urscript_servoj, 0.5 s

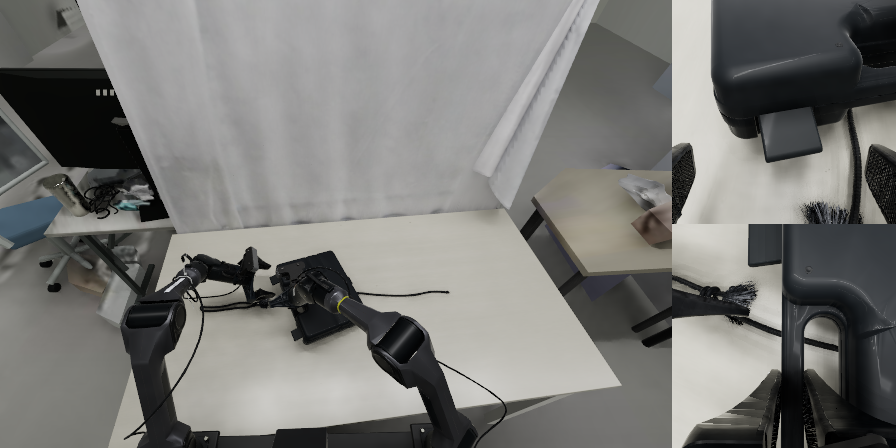R joints 45 124 -95 4 39 19, 372 75 90, 30 34 -89, 41 -89 -21, 13. L joints 3 128 -84 -60 58 118, 452 156 71, 19 -73 -66, -98 -22 -4, 99. Camera -62 -34 939, 65 -3 -76, -3 -100 1
servoj([0.7802, 2.1563, -1.6513, 0.0733, 0.6872, 0.3388]) # right
rq_move(223) # right
servoj([0.0446, 2.2269, -1.4598, -1.0552, 1.0201, 2.0640]) # left
rq_move(2) # left

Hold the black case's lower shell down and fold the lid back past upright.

servoj([0.7697, 2.1420, -1.6568, 0.0921, 0.6868, 0.3490]) # right
rq_move(255) # right
servoj([-0.0558, 2.2427, -1.4891, -1.0473, 0.9250, 1.9971]) # left
rq_move(1) # left
